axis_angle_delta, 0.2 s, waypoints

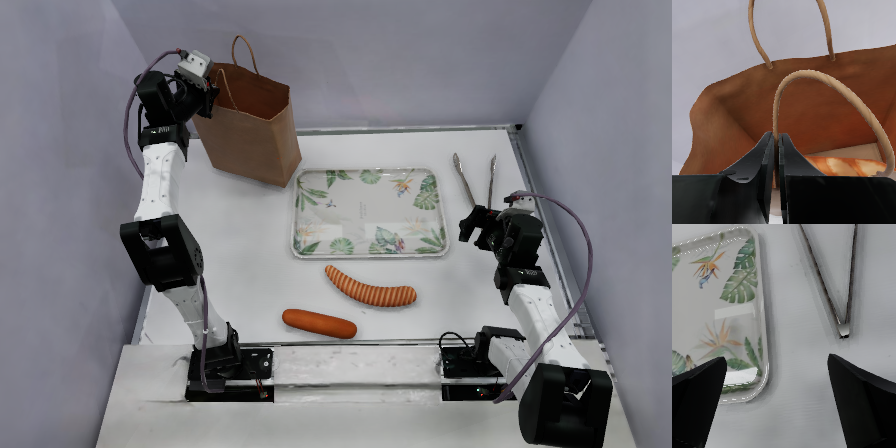R 306 -316 144, 91 2 -41, -8 -97 -22, 83. L 581 336 352, 92 -39 -11, -40 -88 -27, 4. Camera -162 32 969, 50 1 -87, -1 -100 -2

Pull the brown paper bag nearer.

right position: 0.0 0.0 0.0
left position: -6.3 1.6 2.8; rotation: -0.30 -0.70 -0.64 0.5; gripper: 0.0
